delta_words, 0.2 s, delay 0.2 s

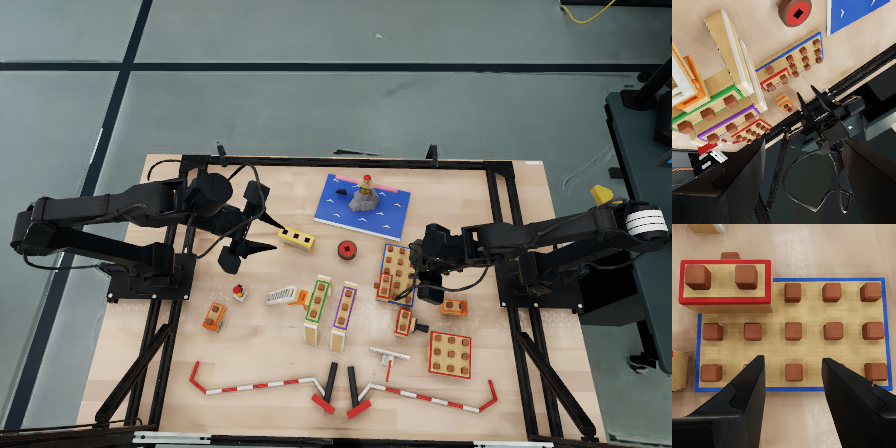R 194 954 322, -49 87 11, 21 0 98, 28. L -131 779 334, 78 63 -1, 39 -46 80, 42. Camera 1034, 0 91 42, 100 0 0

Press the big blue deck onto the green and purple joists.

R left 11 down 20 away 1 tipaway 0 close 1 L right 0 open 1
